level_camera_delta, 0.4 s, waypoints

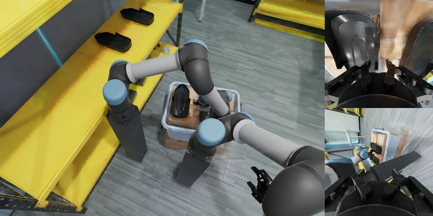R 415 937 173, -25 56 79, -1 81 -58, 85. L 293 1249 748, 8 94 32, -98 3 17, 50. Camera 1076, 0 87 50, 100 0 0

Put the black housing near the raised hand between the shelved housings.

R500500500500500500500 L502519503500500499459
